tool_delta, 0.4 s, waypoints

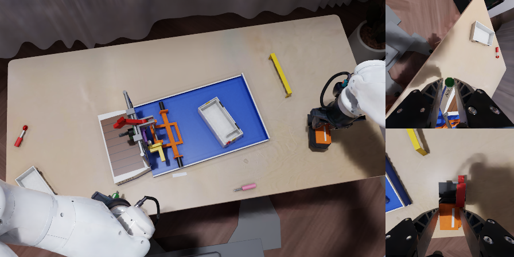R 389 914 305, -11 99 -3, 99 11 -5, 41. L -218 901 86, -35 88 33, -66 -48 58, 19. Camera 999, 0 95 32, 100 0 0

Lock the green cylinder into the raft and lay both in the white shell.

R448371496523497463459 L377480446488479551481
